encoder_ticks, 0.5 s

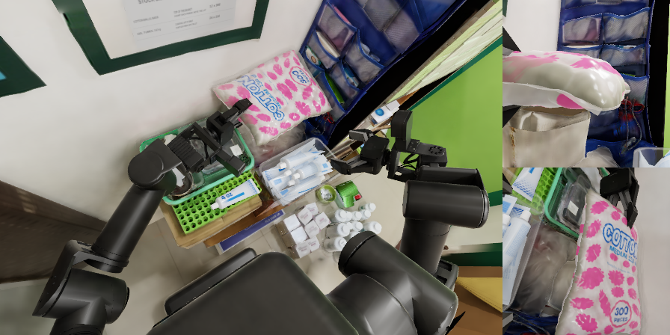R joints 32 -24 -72 -153 -16 75 75, 255 -439 248, 76 30 -58, 36 -93 -1, 107. L joints -47 1 -60 -69 -48 -21 -4, 473 -282 228, 26 -96 3, -2 -4 -100, 42. Camera 171 -8 750, 25 -34 -91, -51 -84 18
2417,1771,1229,304,1869,2901,2906,107,1508,2058,1370,1258,1501,1810,2007,42

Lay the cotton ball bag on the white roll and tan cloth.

2417,1771,1229,304,1869,2901,2906,107,1312,2054,1044,1330,1733,1933,2180,81
